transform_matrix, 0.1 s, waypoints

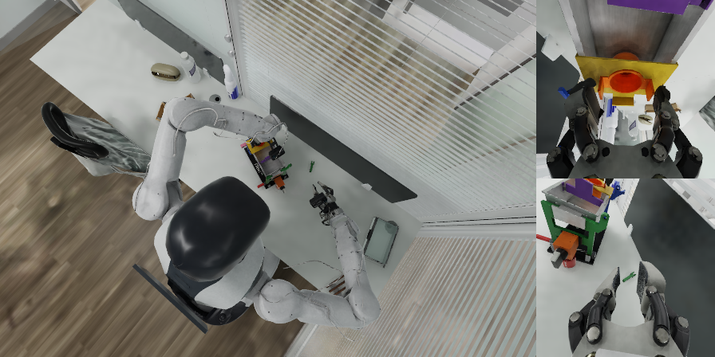R 458 -134 192, 40 89 -19, 86 -30 40, 25. L 456 209 190, 4 21 -98, -97 25 2, 76. Camera 139 -96 1312, 17 13 -98, 63 -77 1
right matrix: -0.304 0.864 0.402 0.458 0.331 -0.300 0.895 -0.134 0.894 0.405 -0.194 0.192; gripper: 0.025
left matrix: -0.253 -0.967 0.038 0.456 -0.943 0.255 0.212 0.209 -0.215 0.017 -0.977 0.190; gripper: 0.076

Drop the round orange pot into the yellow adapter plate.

right matrix: -0.300 0.866 0.399 0.458 0.326 -0.300 0.896 -0.134 0.896 0.399 -0.192 0.191; gripper: 0.026
left matrix: -0.246 -0.969 0.031 0.456 -0.946 0.247 0.208 0.209 -0.210 0.022 -0.978 0.189; gripper: 0.036
